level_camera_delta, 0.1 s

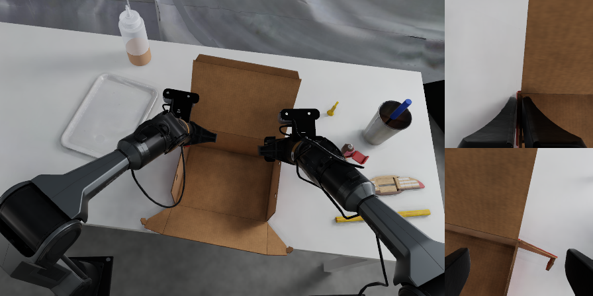R 187 708 333, -3 85 53, 100 0 5, 81. L -55 745 383, 9 88 46, 98 -1 -18, 5. Camera 851, 4 91 41, 100 -5 0

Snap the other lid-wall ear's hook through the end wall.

R492504513503485501509 L500500500500500500495
